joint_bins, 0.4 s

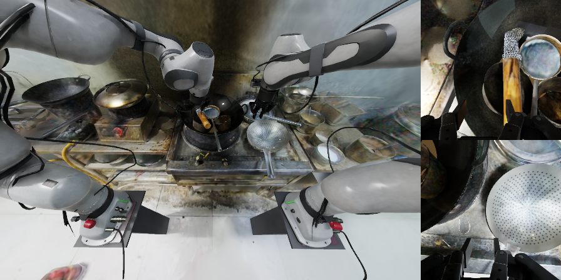R joints 15 -16 9 -138 3 122 17, 411 -282 214, 1 0 -100, 8 -100 0, 34. L joints -12 9 -40 -114 34 122 -90, 451 69 222, 37 17 -91, 35 -94 -3, 59. Camera -120 -16 645, 63 0 -77, 1 -100 0

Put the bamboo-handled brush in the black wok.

done
